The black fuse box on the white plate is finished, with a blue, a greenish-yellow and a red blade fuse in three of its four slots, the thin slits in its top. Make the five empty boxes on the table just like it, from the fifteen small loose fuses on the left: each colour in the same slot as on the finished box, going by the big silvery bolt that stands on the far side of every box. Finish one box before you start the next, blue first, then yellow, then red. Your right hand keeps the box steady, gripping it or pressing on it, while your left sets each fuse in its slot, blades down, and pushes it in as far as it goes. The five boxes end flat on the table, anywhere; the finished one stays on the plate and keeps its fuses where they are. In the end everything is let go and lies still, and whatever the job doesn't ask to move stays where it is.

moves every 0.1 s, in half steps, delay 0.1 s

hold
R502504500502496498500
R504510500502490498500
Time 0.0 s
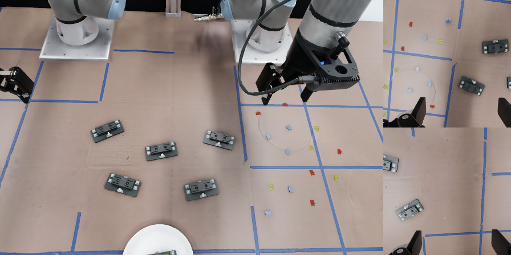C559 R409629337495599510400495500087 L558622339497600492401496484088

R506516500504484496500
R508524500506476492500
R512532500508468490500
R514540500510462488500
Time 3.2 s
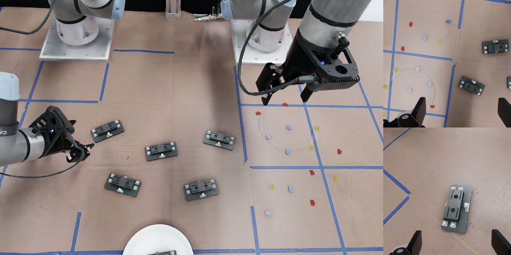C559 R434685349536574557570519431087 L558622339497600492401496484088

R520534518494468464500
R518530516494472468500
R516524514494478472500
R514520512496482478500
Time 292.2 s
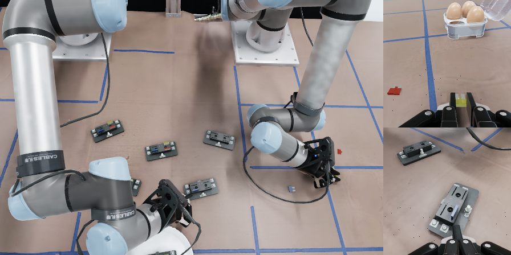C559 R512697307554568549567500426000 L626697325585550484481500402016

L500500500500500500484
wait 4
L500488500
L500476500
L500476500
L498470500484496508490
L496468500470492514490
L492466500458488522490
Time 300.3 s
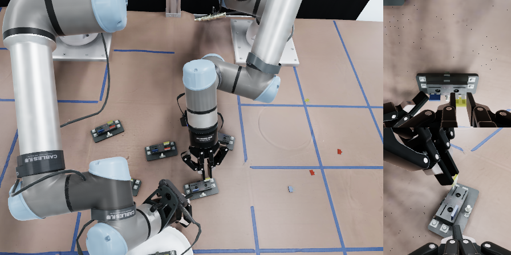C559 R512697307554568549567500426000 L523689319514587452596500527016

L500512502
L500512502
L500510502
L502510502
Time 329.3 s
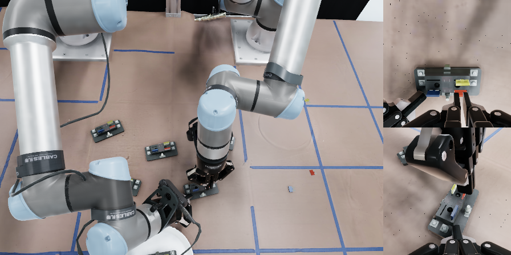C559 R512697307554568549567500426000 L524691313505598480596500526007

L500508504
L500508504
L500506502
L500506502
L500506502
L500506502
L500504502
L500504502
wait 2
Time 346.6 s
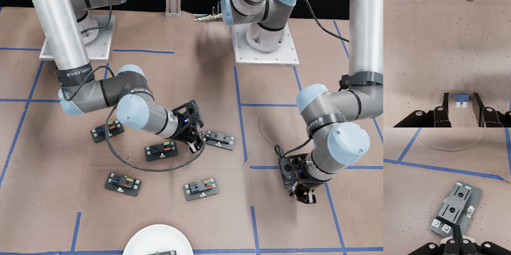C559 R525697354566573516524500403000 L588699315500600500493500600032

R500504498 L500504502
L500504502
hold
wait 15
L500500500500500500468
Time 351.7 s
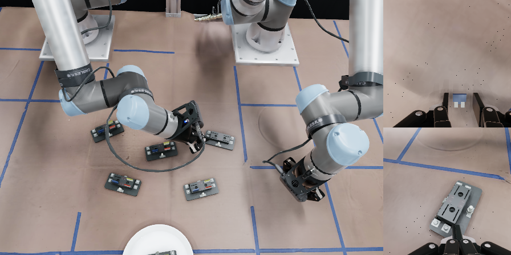C559 R525697354566573516524500403000 L588698316499600502446498584032

L498482498520552516500
L498490500524558516500
L498494500526560518500
L498496500526560518500
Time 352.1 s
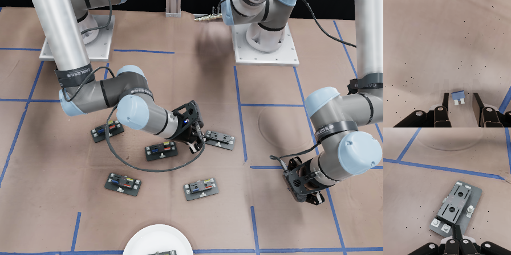C559 R525697354566573516524500403000 L587696316495599511466488593032

L498498500526560518500
L498498500526560518500
L498498500526560518500
L498496500526560518500
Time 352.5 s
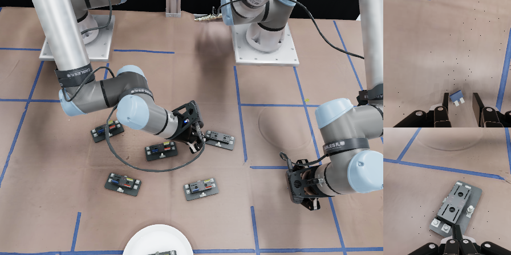C559 R525697354566573516524500403000 L587696316492597524491475596032

L498496502524562518500
L498496502524562518500
L498498502524562518500
L498498500526562518500
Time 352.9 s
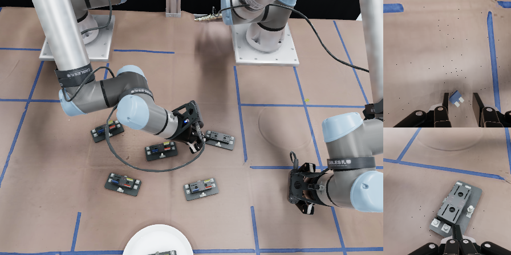C559 R525697354566573516524500403000 L587696316492593536517466592032

L498498500526562518500
L500498500526560518500
L500498500526560518500
L500496500526560518500
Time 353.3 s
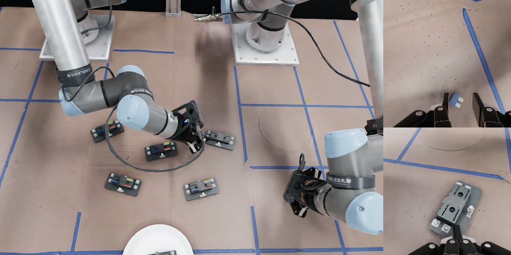C559 R525697354566573516524500403000 L587695316496588547542459581032

L500496500526562518500
L500496500526562518500
L498498500526562516500
L498498500526562516500
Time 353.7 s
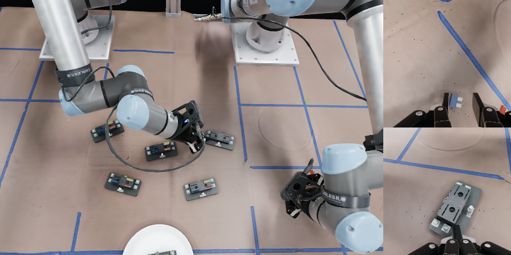C559 R525697354566573516524500403000 L587695316503582557564455562032

L500498500526562516500
L500498498526560518500
L500498498526560518500
L500498498526560518500
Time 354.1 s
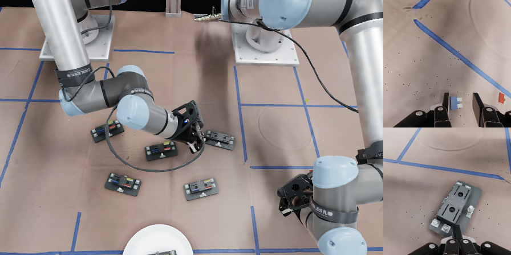C559 R525697354566573516524500403000 L587695317512576563580455539032

L500498498526562518500
L500498498520546514500
L500498498514532510500
L498498498508518506500
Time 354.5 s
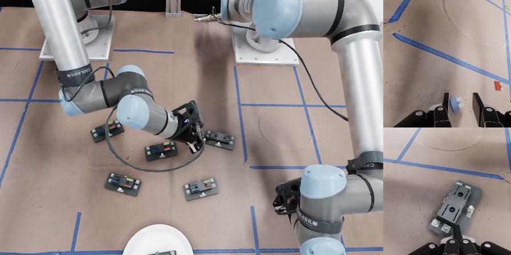C559 R525697354566573516524500403000 L587695316522571567589458516032

L498500500504510502500
L498500500
L500500500506518504500
L500498500512530508500
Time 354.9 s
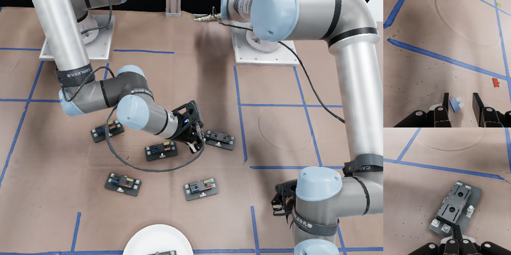C559 R525697354566573516524500403000 L587694316524570567590459511032

L500498500518544512500
L500498498522552516500
L500498498524556516500
L500498496526560518500
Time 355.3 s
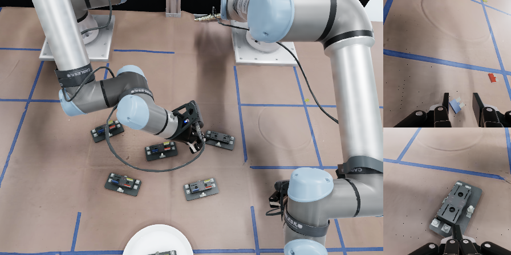C559 R525697354566573516524500403000 L588694316533567567593463492032

L500498496526560518500
L500498496526560518500
L500498496526562518500
L500500498526562516500
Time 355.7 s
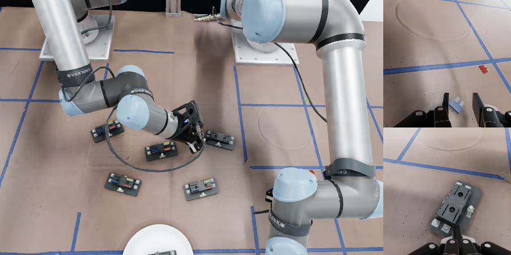C559 R525697354566573516524500403000 L588694316544563564590473465032

L500500498526562516500
L500496496524562516500
L500494496524560518500
L498494496524560518500
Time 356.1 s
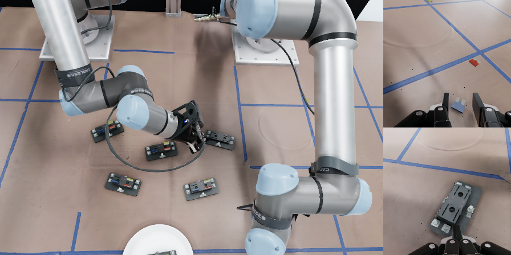C559 R525697354566573516524500403000 L588695316555560558579484441032

L498494496526560518500
L498494496526562518500
L498494496520546512500
L498494498512532508500
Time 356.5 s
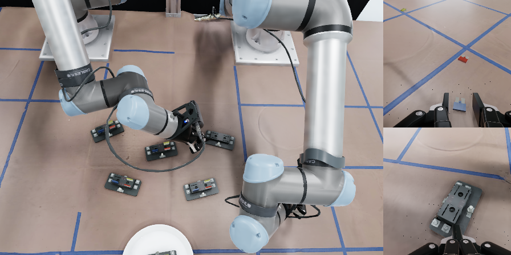C559 R525697354566573516524500403000 L588694316564559549563497422032

L498494498506518504500
L500496498502510502500
L500496498
L500496498
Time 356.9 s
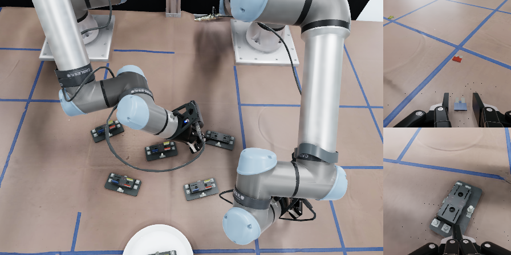C559 R525697354566573516524500403000 L588694316567558546557500418032

L498496498
L498496498
L498496498
L498496498
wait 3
L500500500500500500494
L500504500500500500494
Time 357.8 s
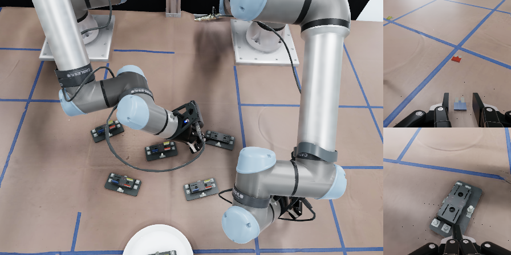C559 R525697354566573516524500403000 L588694315567559546556500417032

L500506500500500500494
L500508500
L500510500
L500512502
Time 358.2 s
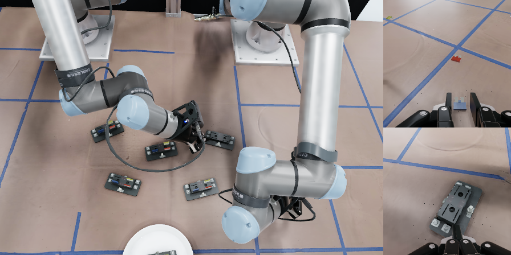C559 R525697354566573516524500403000 L588694315567559545556500417026

L502512502
L502514502
L502514502
L500516502
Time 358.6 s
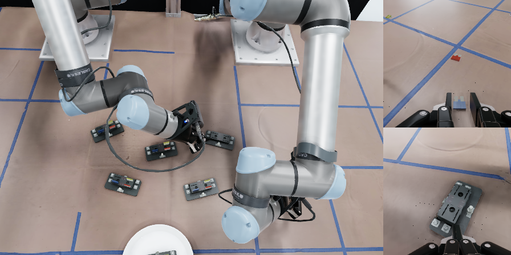C559 R525697354566573516524500403000 L588695315567559545556500417026

L500516502
L500516502
L500514504
L500514504
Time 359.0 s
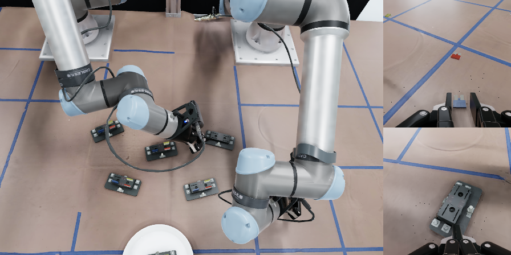C559 R525697354566573516524500403000 L588696315567559545556500417026

L500512504
L500512502
L500510502
L500510502
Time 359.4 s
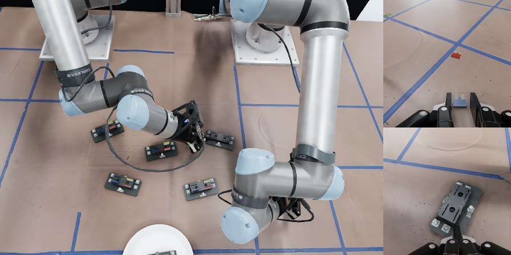C559 R525697354566573516524500403000 L588696315567559545556500417026

L500508502
L500506502
L500506502
L500504502
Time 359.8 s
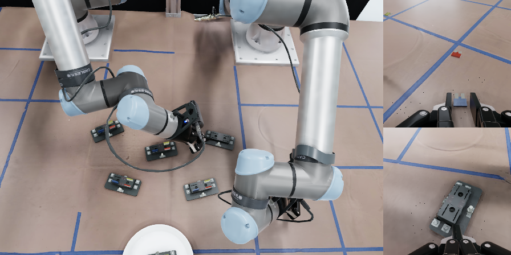C559 R525697354566573516524500403000 L588697315567559545556500417026

hold
hold
hold
hold
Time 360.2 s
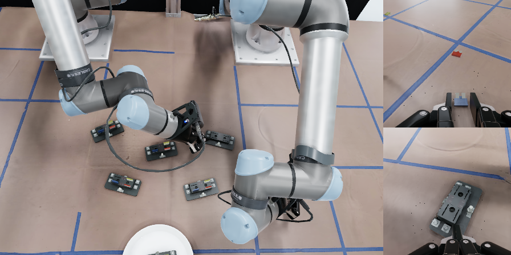C559 R525697354566573516524500403000 L588698316567559546556500417026

hold
L500500500500500500474
L500498500500500500474
L500500500500500500474
L500500500
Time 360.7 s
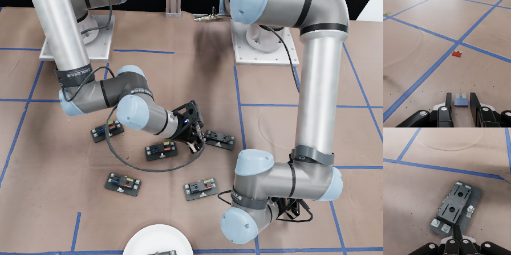C559 R525697354566573516524500403000 L588698316567559546556500417019

L500500500500500500482
L500500500500500500484
L500500500500500500484
L500500500500500500484
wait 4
L500488500
L500476500
L500476500
L500468498486492504490
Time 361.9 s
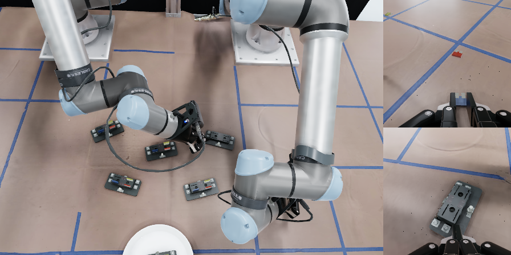C559 R525697354566573516524500403000 L588697316567558546556500417017

L498466498470486508490
L496464498458482512490
L494464500448478516490
L492464502444476517490
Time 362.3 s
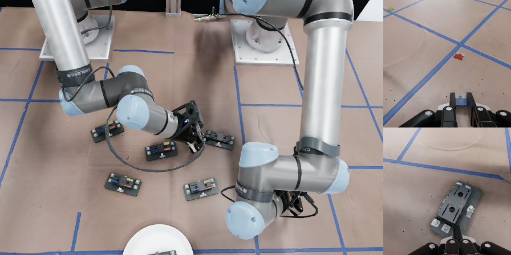C559 R525697354566573516524500403000 L587694316563566542561493421017

L490464502444476519490
L490462504444476519490
L488462504444476521490
L488462504444478523490
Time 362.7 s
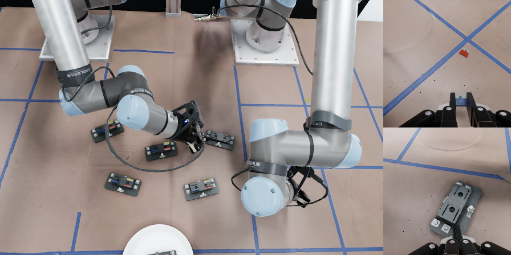C559 R525697354566573516524500403000 L586690316553579531569480431017

L486462504444478523490
L486462504444478525490
L484462506446478528490
L484460506446480530490
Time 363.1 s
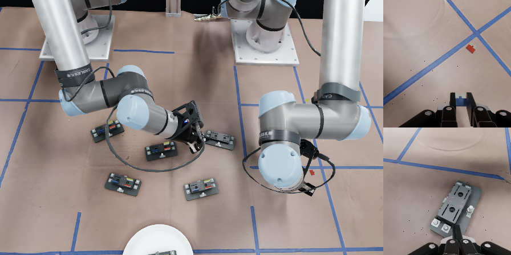C559 R525697354566573516524500403000 L584686317542589516578473443017

L484460508446482530490
L482460508448482532490
L482460508448484532490
L482460508450484534490
